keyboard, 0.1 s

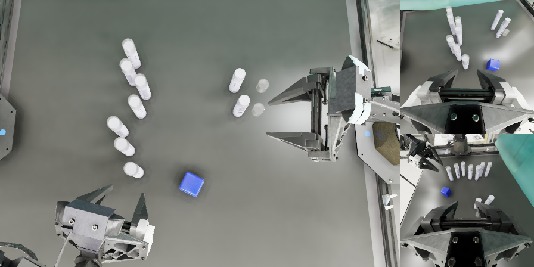R 154 524 142, -85 52 8, 9 0 100, 49. L -117 575 6, 20 66 73, 97 -2 -25, 52. Camera 677, 4 98 21, 100 -4 0

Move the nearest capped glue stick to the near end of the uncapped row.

L> f3 w1 q1
